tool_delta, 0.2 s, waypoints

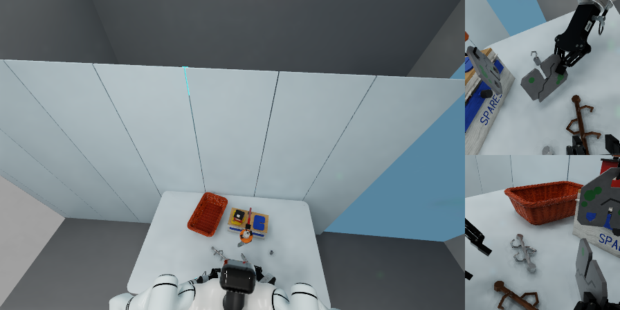R 128 1263 258, -52 50 69, 80 2 60, 5. L -40 1260 216, 72 59 35, 9 42 -90, 35. Camera 1340, 1 73 68, 100 -2 0

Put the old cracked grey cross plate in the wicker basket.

R504501504517500489495 L514472506482502504491
